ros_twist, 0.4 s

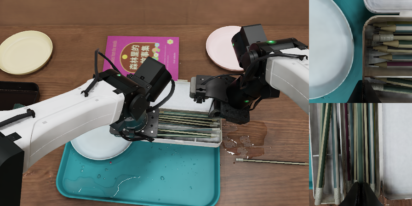R 342 -118 119, 5 38 -92, 100 -8 2, 5. L 312 61 91, 23 1 -97, -6 -100 -2, 2. Camera 1 -14 729, 52 5 -85, 4 -100 -4

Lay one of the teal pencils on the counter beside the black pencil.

right_twist: {linear: {x: -0.039, y: -0.030, z: 0.015}, angular: {x: 0.00, y: 0.08, z: 0.01}}
right_gripper: {position: 0.002}
left_twist: {linear: {x: 0.000, y: 0.000, z: 0.000}, angular: {x: 0.00, y: 0.00, z: 0.00}}
left_gripper: {position: 0.000}
